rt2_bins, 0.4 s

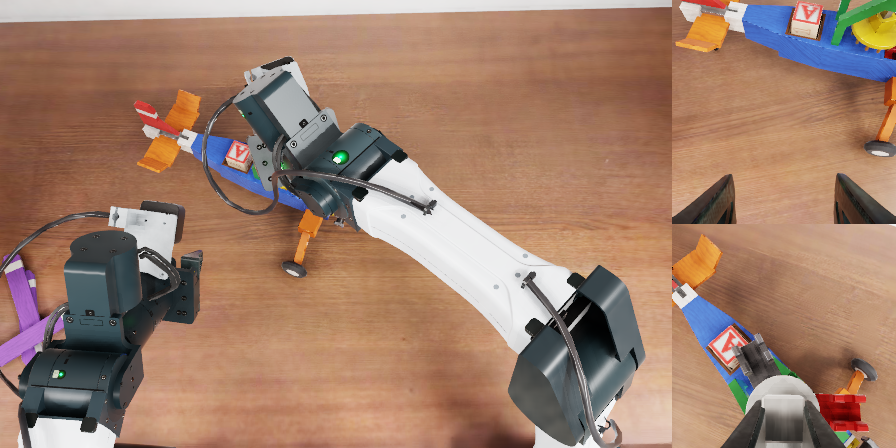R 405 78 213, 61 25 -75, 36 -93 -1, 18. L 262 211 185, 70 -13 -71, -17 -99 2, 49. Camera 24 20 904, 36 0 -93, -3 -100 -1

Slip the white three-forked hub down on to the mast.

0 128 128 130 129 126 127 148 128 128 128 128 128 128 121
